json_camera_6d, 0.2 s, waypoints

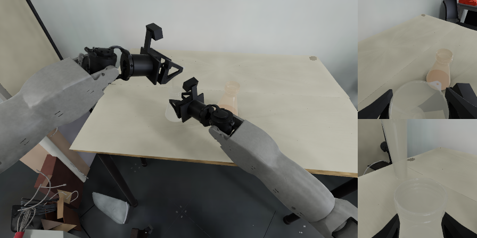R -8 -75 652, -64 -42 64, 76 -49 43, 47. L -16 -164 542, 78 -18 60, 56 61 -56, 61. Camera 560, -1 -67 -74
{"right": {"position": [-0.008, -0.075, 0.652], "rotation": [-0.133, -0.762, -0.633, 0.757, -0.491, 0.431], "gripper": 0.047}, "left": {"position": [-0.016, -0.164, 0.542], "rotation": [0.264, -0.772, -0.578, 0.562, 0.610, -0.558], "gripper": 0.061}}

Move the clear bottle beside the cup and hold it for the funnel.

{"right": {"position": [-0.008, -0.079, 0.646], "rotation": [-0.127, -0.756, -0.642, 0.761, -0.490, 0.425], "gripper": 0.043}, "left": {"position": [-0.016, -0.164, 0.542], "rotation": [0.265, -0.771, -0.579, 0.562, 0.611, -0.557], "gripper": 0.056}}
